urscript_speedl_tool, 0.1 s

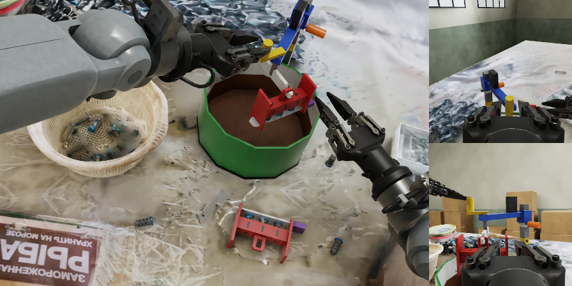R 290 661 565, -50 -1 87, 87 0 50, 27. L 155 574 591, 77 35 54, 58 0 -82, 31. Camera 851, 12 82 56, 99 -14 0

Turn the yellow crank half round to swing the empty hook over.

speedl(in_tool([0.000, 0.000, 0.000, 0.00, 0.00, 0.00]), a=5) # right
rq_move(177) # right
speedl(in_tool([-0.006, -0.002, 0.020, 0.00, 0.00, 0.00]), a=5) # left
rq_move(163) # left
